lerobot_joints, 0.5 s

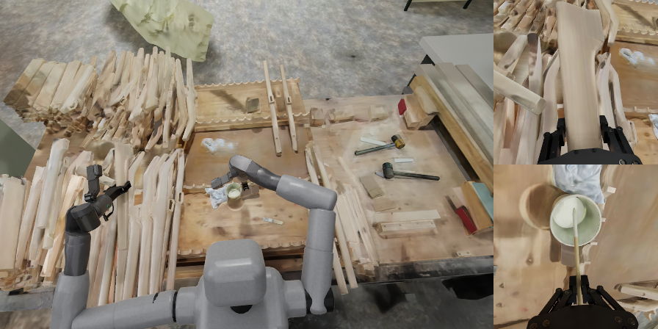R joints 111 14 -108 -75 18 44 74, 517 -32 138, 28 -7 -96, 93 27 25, 6. L joints 57 82 -86 -106 -129 59 35, 453 468 284, 81 -4 -59, 9 -98 19, 45. Camera -95 -15 1206, 56 -3 -83, -5 -100 0
{"right_j1.pos": 110.7, "right_j2.pos": 13.5, "right_j3.pos": -108.0, "right_j4.pos": -75.0, "right_j5.pos": 17.8, "right_j6.pos": 44.4, "right_j7.pos": 73.8, "right_grip.pos": 9, "left_j1.pos": 56.6, "left_j2.pos": 82.0, "left_j3.pos": -85.9, "left_j4.pos": -105.6, "left_j5.pos": -128.8, "left_j6.pos": 59.3, "left_j7.pos": 35.3, "left_grip.pos": 63}

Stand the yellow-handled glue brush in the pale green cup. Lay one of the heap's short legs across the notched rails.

{"right_j1.pos": 111.3, "right_j2.pos": 8.6, "right_j3.pos": -114.3, "right_j4.pos": -74.2, "right_j5.pos": 22.6, "right_j6.pos": 44.1, "right_j7.pos": 68.0, "right_grip.pos": 48, "left_j1.pos": 60.9, "left_j2.pos": 83.7, "left_j3.pos": -80.6, "left_j4.pos": -117.9, "left_j5.pos": -139.0, "left_j6.pos": 45.9, "left_j7.pos": 36.3, "left_grip.pos": 0}
